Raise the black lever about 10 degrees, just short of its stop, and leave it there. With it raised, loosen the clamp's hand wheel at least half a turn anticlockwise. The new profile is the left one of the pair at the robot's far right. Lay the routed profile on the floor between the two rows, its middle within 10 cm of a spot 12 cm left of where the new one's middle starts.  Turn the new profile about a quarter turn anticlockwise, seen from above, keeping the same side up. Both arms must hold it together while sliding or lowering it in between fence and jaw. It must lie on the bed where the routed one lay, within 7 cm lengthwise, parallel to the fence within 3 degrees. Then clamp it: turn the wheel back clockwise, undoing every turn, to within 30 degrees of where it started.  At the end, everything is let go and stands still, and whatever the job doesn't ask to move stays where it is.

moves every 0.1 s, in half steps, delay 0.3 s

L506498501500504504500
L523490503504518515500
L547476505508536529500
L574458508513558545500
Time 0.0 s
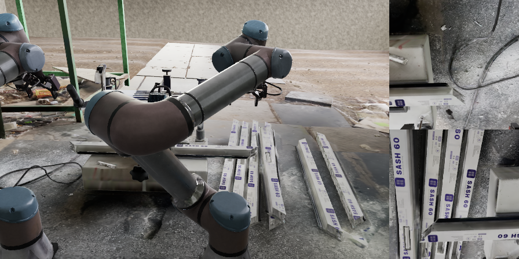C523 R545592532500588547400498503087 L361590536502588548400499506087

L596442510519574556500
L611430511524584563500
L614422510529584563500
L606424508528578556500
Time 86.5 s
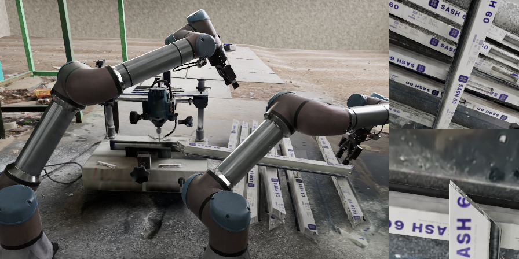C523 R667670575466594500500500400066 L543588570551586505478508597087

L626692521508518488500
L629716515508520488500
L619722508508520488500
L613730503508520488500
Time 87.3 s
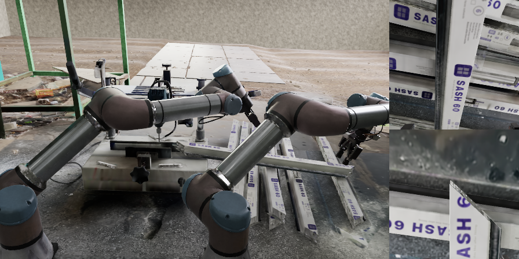C523 R667670575466594500500500400066 L575637576559581501494503600087

L521554495502506496500
L511528496
L505514498
L504508497
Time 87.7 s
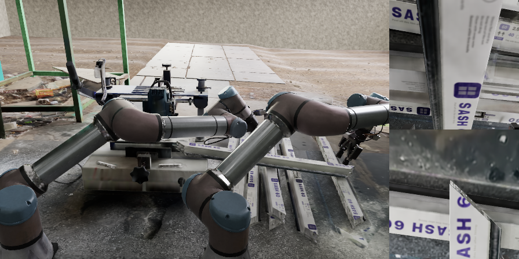C523 R667670575466594500500500400066 L583656576562578500500500600087

L503506499
L503504499
hold
hold
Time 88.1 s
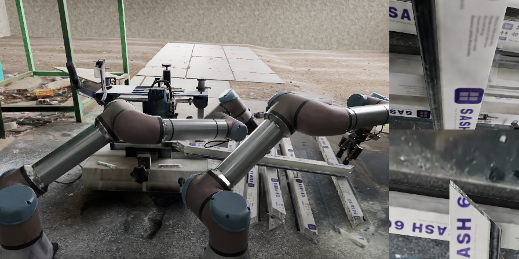C523 R667670575466594500500500400066 L584658575563578499501500600087

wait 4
R501508498 L498508499
R499516497 L497516501
R499516497 L497516501
R501520498 L499522502500500500491
R501520498 L499524502500500500491
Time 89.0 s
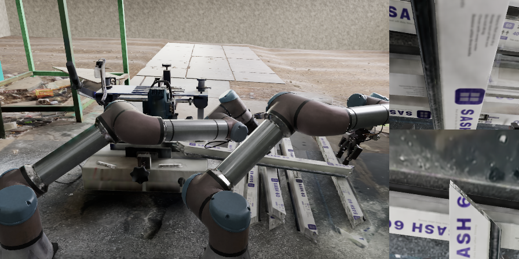C523 R666670575466594500500500400066 L584658575563578499501500600087

R501518498 L499524502500500500491
R501520498500502500500 L499524502
R501520498 L499524502500500500492
R501518498 L499522502
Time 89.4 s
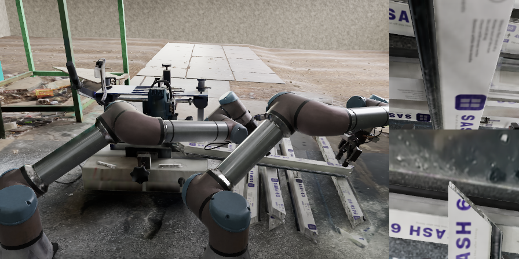C523 R666672574466594500500500400066 L584660575563578499501500600084

R500516500 L497520501
R500516500 L497518501499500502492
R500516500 L497518501499500502494
R500516500 L499516502
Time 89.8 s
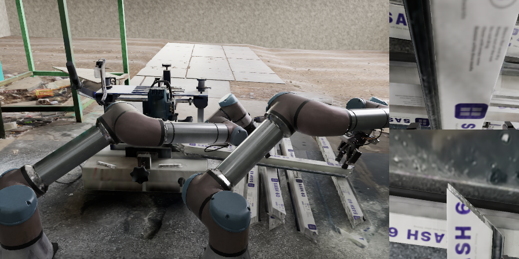C523 R666674574466594500499500400066 L584663575563578499501500600077

R500516500 L499516502
R500516500 L499514502
R501516498 L499512502
R501514498 L499510502
